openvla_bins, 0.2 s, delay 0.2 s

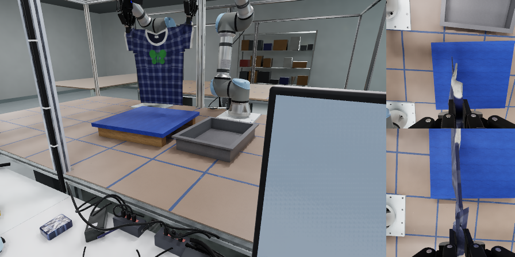R -373 -567 1281, 2 95 31, -39 29 -87, 12. L -21 -547 1129, -16 91 38, -40 29 -87, 12. Camera 411, 0 -95 -31

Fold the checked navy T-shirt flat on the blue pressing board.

128 127 129 129 127 130 1 129 129 129 130 126 129 0
